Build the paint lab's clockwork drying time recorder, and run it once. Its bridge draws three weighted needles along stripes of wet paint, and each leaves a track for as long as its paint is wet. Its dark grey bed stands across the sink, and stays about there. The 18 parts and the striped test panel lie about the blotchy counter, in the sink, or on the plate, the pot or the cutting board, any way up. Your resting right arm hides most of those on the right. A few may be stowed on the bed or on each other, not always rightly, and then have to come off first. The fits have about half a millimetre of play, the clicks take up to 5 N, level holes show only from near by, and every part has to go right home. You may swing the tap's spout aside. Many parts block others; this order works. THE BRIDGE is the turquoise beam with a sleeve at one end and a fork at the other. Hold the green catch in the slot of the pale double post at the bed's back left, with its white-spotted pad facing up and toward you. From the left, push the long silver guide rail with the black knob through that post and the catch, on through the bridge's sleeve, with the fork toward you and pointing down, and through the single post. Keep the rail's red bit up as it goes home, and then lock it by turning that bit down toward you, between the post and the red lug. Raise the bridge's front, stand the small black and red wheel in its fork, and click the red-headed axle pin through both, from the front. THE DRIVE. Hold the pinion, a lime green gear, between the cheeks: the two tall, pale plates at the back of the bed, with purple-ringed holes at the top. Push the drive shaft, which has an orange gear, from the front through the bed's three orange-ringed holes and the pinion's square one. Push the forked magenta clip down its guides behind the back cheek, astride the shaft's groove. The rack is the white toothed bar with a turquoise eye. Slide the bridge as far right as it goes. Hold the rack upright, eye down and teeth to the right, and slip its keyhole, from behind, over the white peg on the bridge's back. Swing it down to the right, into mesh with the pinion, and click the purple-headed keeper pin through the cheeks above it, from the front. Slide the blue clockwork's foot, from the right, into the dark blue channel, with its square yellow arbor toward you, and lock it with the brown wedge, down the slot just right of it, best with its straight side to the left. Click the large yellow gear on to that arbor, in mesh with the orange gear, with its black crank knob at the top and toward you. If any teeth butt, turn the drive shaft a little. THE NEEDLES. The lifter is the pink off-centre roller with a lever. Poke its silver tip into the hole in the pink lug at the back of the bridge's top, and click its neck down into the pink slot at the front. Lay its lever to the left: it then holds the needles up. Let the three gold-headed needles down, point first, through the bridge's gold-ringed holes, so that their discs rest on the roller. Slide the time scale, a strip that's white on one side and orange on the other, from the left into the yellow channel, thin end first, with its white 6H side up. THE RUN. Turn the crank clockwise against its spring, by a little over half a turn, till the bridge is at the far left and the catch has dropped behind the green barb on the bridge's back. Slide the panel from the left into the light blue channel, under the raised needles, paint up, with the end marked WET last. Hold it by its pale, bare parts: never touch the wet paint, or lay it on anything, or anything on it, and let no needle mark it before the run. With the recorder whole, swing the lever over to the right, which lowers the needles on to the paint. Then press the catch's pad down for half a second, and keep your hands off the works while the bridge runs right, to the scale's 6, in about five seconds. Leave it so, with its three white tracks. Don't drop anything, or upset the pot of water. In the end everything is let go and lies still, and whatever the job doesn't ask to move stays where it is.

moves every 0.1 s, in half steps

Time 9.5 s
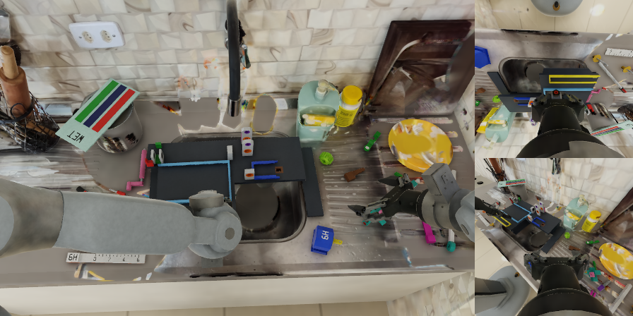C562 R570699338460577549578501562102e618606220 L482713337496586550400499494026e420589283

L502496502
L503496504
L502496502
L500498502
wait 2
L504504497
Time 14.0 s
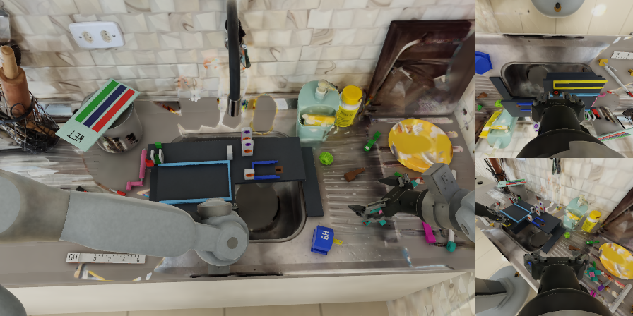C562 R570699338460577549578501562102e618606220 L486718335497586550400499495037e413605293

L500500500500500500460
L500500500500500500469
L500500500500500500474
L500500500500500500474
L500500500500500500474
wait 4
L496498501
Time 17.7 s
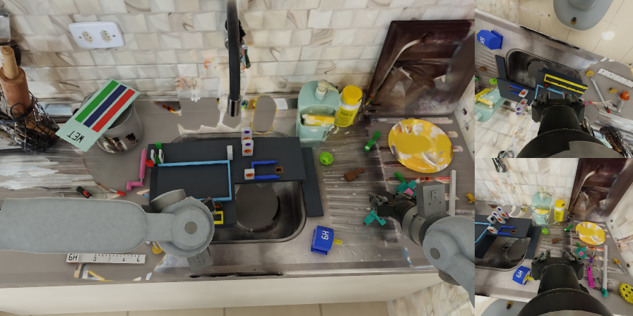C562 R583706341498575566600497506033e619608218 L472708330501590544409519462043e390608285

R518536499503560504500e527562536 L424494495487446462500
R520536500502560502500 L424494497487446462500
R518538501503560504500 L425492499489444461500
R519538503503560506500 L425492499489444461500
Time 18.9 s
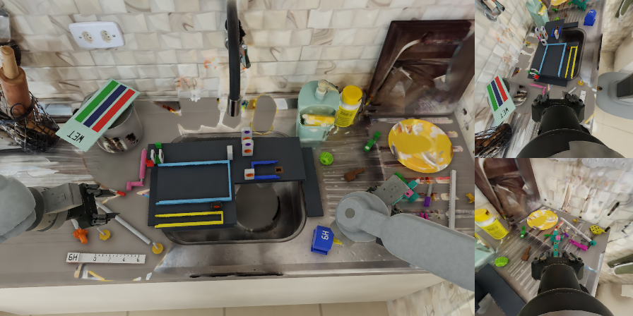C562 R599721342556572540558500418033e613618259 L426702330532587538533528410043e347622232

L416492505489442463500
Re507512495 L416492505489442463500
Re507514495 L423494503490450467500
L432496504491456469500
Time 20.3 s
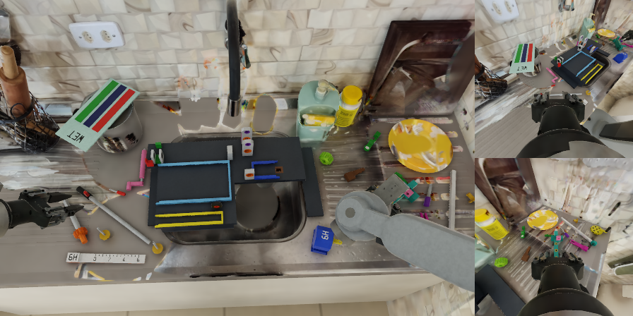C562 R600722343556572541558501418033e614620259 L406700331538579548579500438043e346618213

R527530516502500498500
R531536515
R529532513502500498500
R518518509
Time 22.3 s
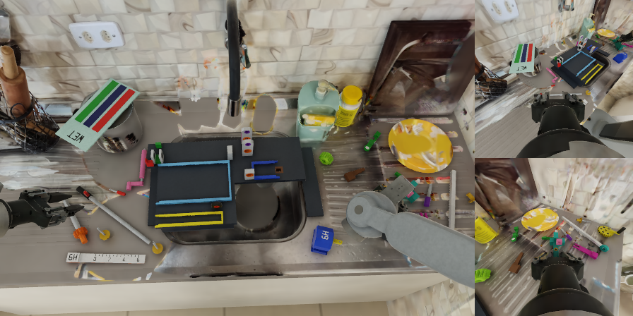C562 R610733349557571541558501418016e615627260 L406700331538579548579500438043e346618213

R498500500500500500485
R498500500500500500485
R498500500500500500485
R500500500
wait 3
R500484500
R500470500
R485448505502496500490
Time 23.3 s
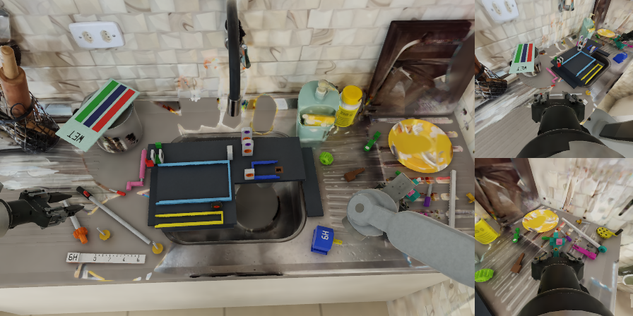C562 R609730349557571541558500419016e615626259 L406700331538579548579500438043e346618213

R470434505502494500490
R427440513502484500490
R394450519502478502490
R373456518500474502490
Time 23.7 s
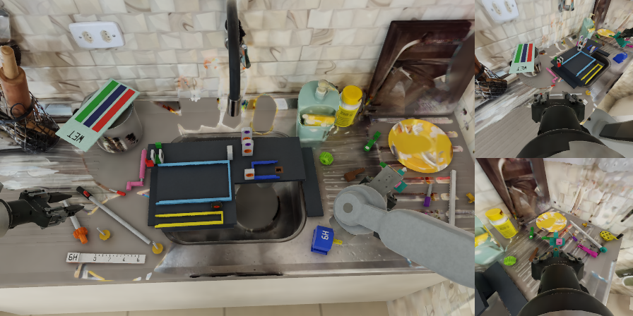C562 R594720351552571547567501425016e613621261 L406700331538579548579500438043e346618213

R373454518502474500490
R373452518502472500490
R373450516502474500490
R375446518502476500490e451458543
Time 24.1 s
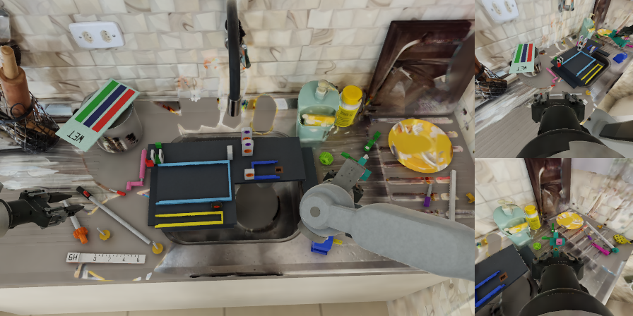C562 R568711354543571556579501438016e605615269 L406700331538579548579500438043e346618213

R373446518502474500490
R374446520504474499490
R375448518502476500490
R375452518502474500490
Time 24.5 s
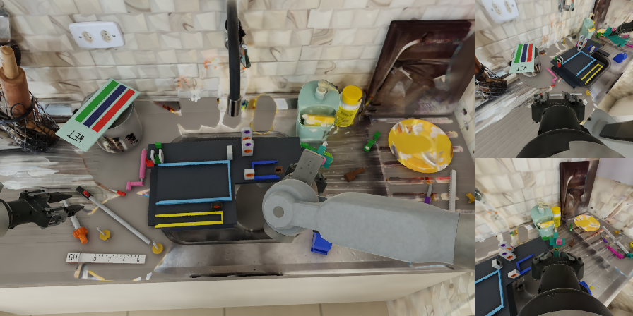C562 R543702357533571563588500453016e594608278 L406700331538579548579500438043e346618213

R376450522504474501490
R373454518502474502490
R371456519502474500490
R372466521504472499490e446506542
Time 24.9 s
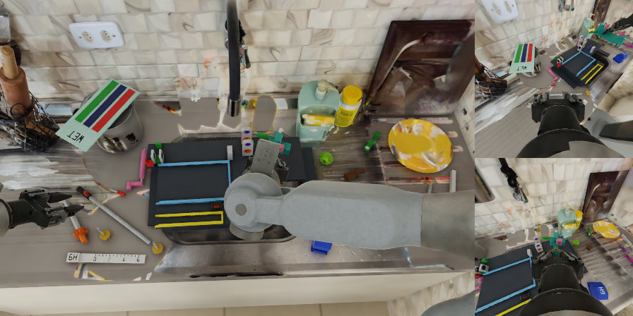C562 R517693360520570569596501471016e583604285 L406700331538579548579500438043e346618213

R370476521502470502490e450518541
R371498515500468502490
R371506517502468502490
R391534513500468500490
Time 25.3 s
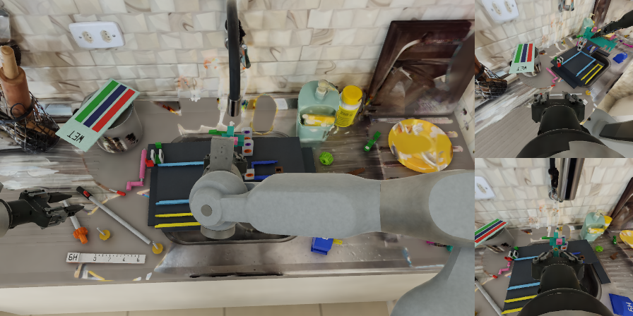C562 R490694363503570572600502494016e573608292 L406700331538579548579500438043e346618213

R407554514500470500490e466554540
R457564510500484498490e487560533
R492562501
R504532501
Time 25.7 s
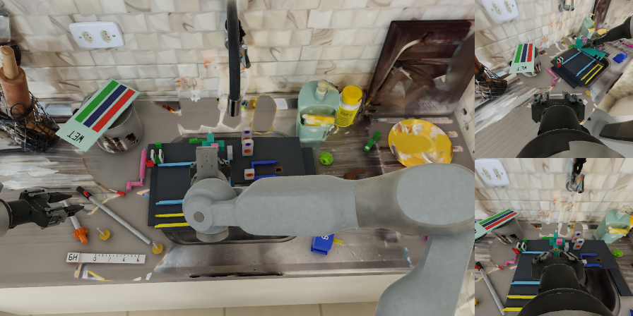C562 R482705364496570572600501505016e569616298 L406700331538579548579500438043e346618213

R502510502
R499498504
R501496504
R501496504
R501498504
R501498504
hold
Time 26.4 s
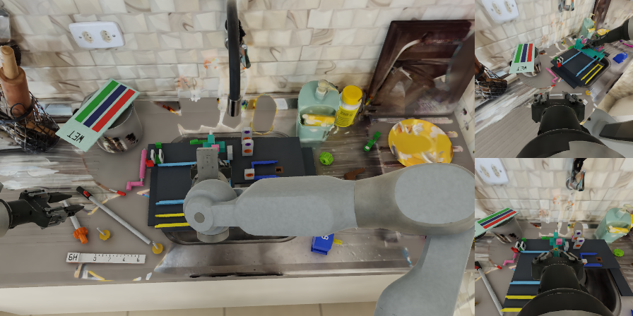C562 R482706364496570572600501505016e569617298 L406700331538579548579500438043e346618213

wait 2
R502504502
R503510504
R505514503
R505516503
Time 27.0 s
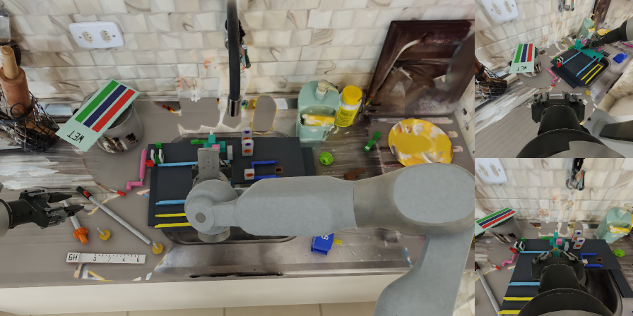C562 R482707365496569572600501505016e569618298 L406700331538579548579500438043e346618213

R504510501
R502506500e505512503
Re504512501
hold
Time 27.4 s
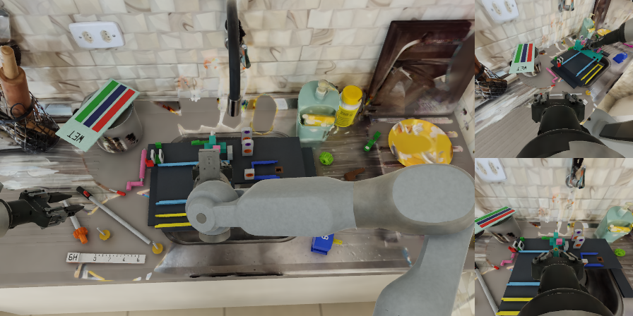C562 R483708365496569572600501505016e569619299 L406700331538579548579500438043e346618213

hold
R502502500
R500504500
R500508500
R500508500
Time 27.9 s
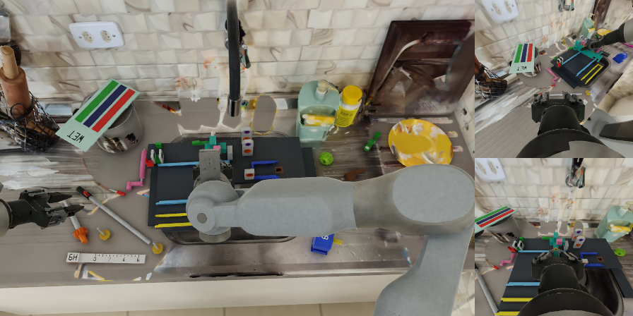C562 R483709365496570572600501505016e569620299 L406700331538579548579500438043e346618213

R500510498
R500514498
R500516498
R500518498
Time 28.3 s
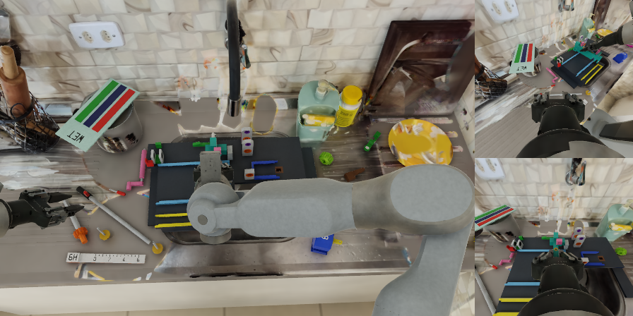C562 R483711365496569572600501504016e569621299 L406700331538579548579500438043e346618213

R500516500
R500514498
R500512498
R500512498
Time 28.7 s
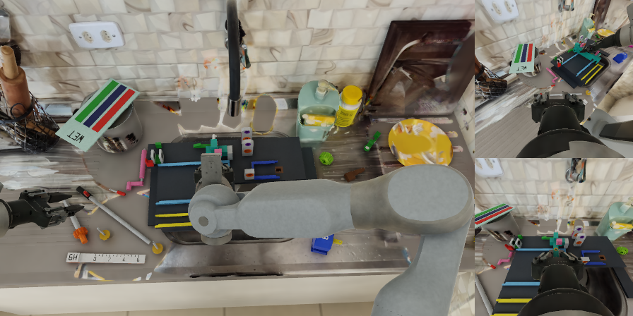C562 R483713365496569572600501504016e569622299 L406700331538579548579500438043e346618213

R500512498
R500508500
R500504500
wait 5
R500502498500500498518
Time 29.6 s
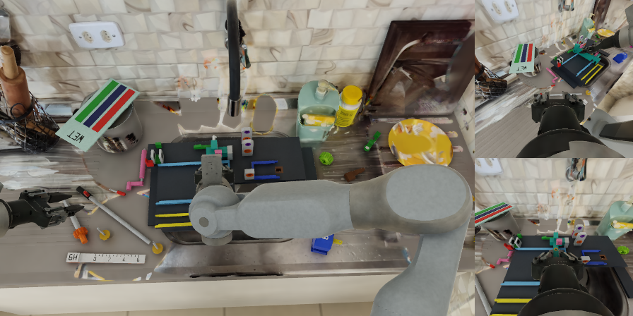C562 R483714365496570572600501505017e569622300 L406700331538579548579500438043e346618213

R500502498500500498518
R500500500500498500515
R500500500500500500505
hold
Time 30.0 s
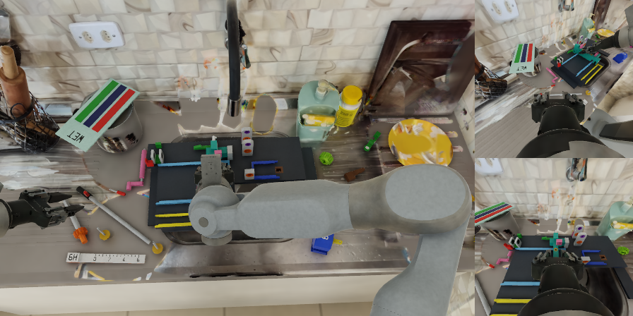C562 R483714365496569572600500505033e569622300 L406700331538579548579500438043e346618213

hold
hold
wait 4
R501492492 L499502504500506502500
R501484484 L495504507499512506500
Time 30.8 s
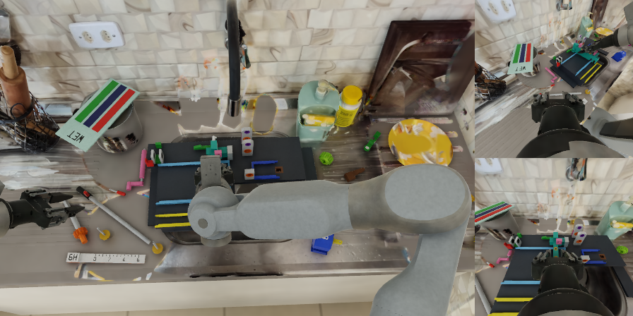C562 R483714364497570572600500505033e569621299 L406700331539580546576500435043e347617215

R505466471 L489508516498522513500e518448546
R512452463 L483512521499534518500e534416567
R545438480504506501500 L475520529497546527500
R579432500507512503500 L473526533495552529500
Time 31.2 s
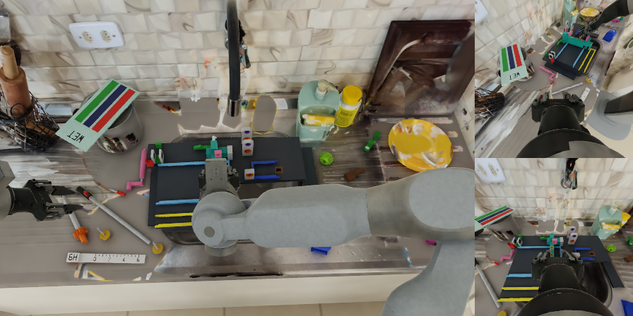C562 R490704359498569573600501502033e575617295 L404704334539586533554508416043e353605229

R610450515507514503500 L472524539497554529500
R623472519507514503500 L470522540497556529500
R633502519504514501500 L470522540497556531500
R633518519502514502500 L473522541497556531500
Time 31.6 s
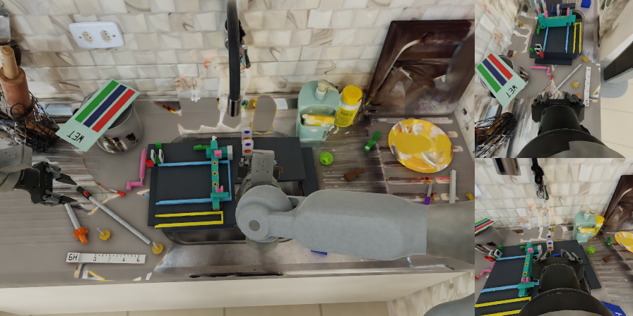C562 R514700364504565576600503492033e593617283 L399710340530594516511513402043e364597249

R633530517502514502500 L474522539497556531500
R633536517504512501500 L474522539497556531500e548504577
R631542516502512502500e564522434 L476522537497556529500e545510569
R631548516500512502500e556522437 L478522538497554527500
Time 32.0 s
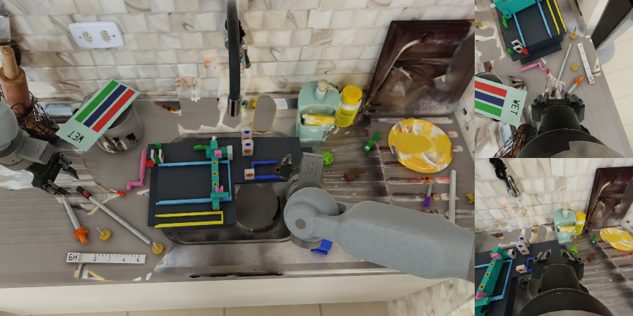C562 R539707368509563577599505485033e607622271 L393715347513599504467508406043e374597265

R631544520502512502500 L480518534498548525500
R635546519502514502500 L485514529498540523500
R633546517502514502500 L489508520498526514500
R635548517502514500500 L497504515499516508500
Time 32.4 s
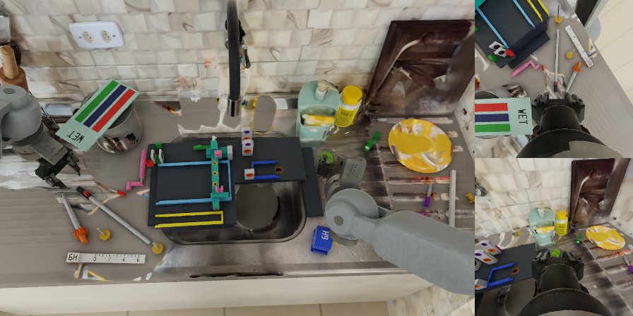C562 R564715372514561578597506478033e616628259 L390718351500600501444501417043e382598273

R635544517502514500500 L495502509501508504500
R635540517502514502500 L501500504
R606530512502510502500
R578522507502508500500
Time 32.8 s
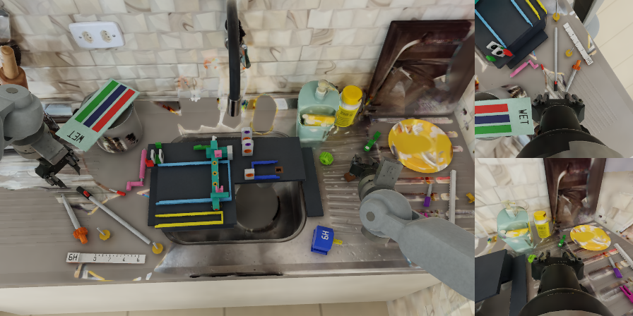C562 R587721376519560578595508471033e620632252 L390718352499600501442500418043e382598273

R537512504
R516506499
R504502497
R504502497
R504502497
hold
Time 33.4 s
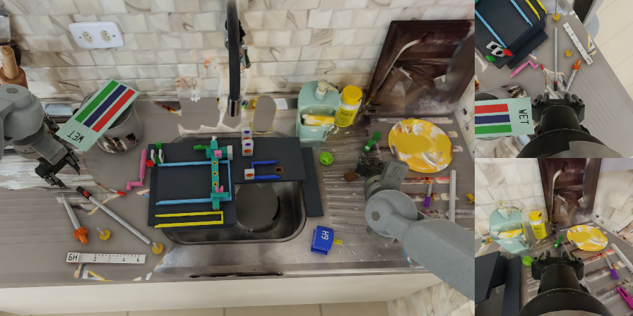C562 R590722376520559578595508470033e620633251 L390718352499600501442500419043e382598273

hold
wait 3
R502510512
R506518521
R512526534
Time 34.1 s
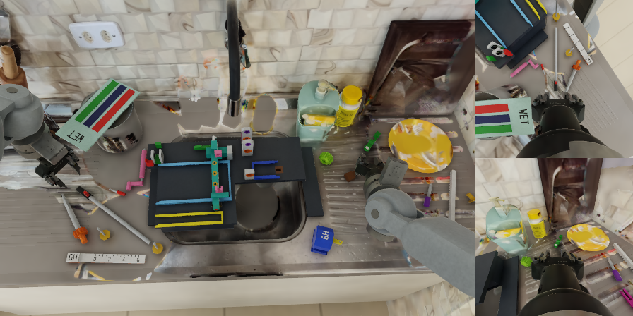C562 R591725378520560578595508470033e619633254 L390718352499600501442500419043e382598273

R513528540
R515524538
R510514525
R505510519
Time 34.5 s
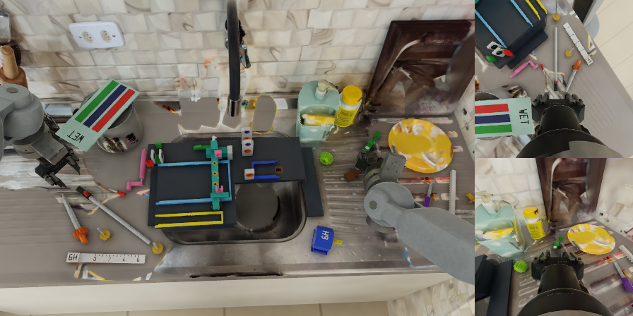C562 R593730384520560578595508470033e617633260 L390718352499600501442500419043e382598273

R501510520
R503510520
R503508518
R503506516
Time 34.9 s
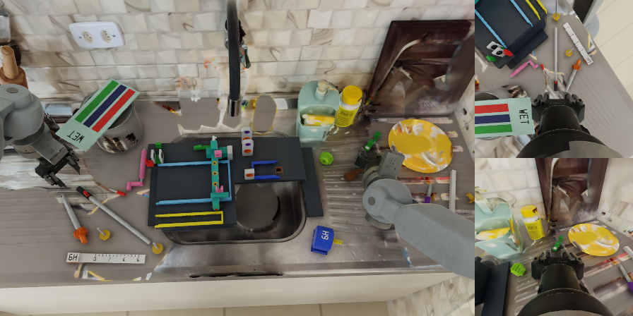C562 R594732387520560578595508470033e615634263 L390718352499600501442500419043e382598273

R500504514
R501504516
R501506516
R500502512
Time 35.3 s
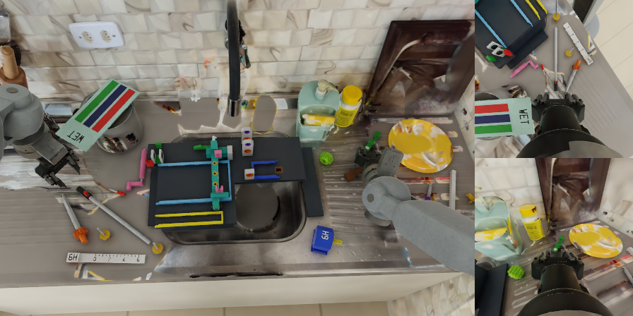C562 R594733389520560578595507470033e614634264 L390718352499600501442500419043e382598273

R499500506
R497498505
R499498504
R499496504
R499496504
R496498503
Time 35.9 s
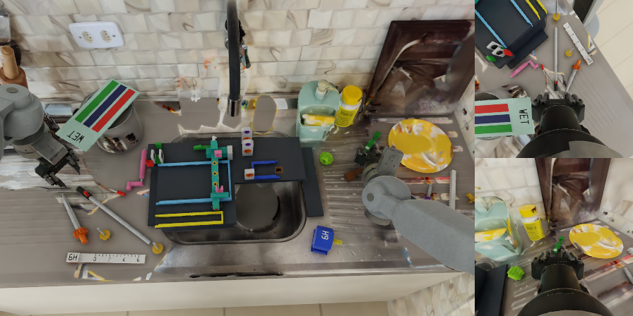C562 R594733389520560578595508470033e614635265 L390718352499600501442500419043e382598273

hold
hold
R500500500500502498467
R500500500500502500467
